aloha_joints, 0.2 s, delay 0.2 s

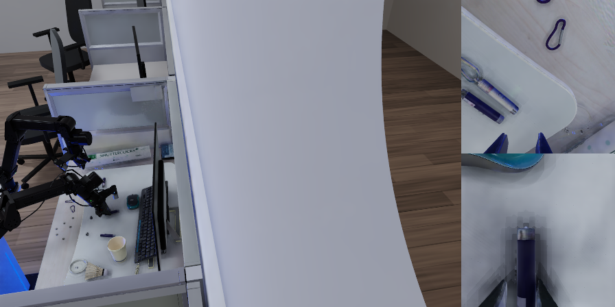R joints 32 147 141 -57 10 18, 521 -4 68, 44 9 -90, 21 -98 0, 23. L joints -12 115 116 -86 -4 119, 394 226 165, 4 4 -100, -74 67 -1, 22. Camera 874 -1278 1305, 13 79 -60, 99 -16 0
[-0.204, 1.998, 2.017, -1.501, -0.066, 2.083, 0.25, 0.563, 2.558, 2.455, -0.988, 0.170, 0.311, 0.26]

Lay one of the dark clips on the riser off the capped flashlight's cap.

[-0.214, 1.959, 1.725, -1.307, -0.045, 2.383, 0.25, 0.564, 2.571, 2.474, -1.006, 0.177, 0.313, 0.27]
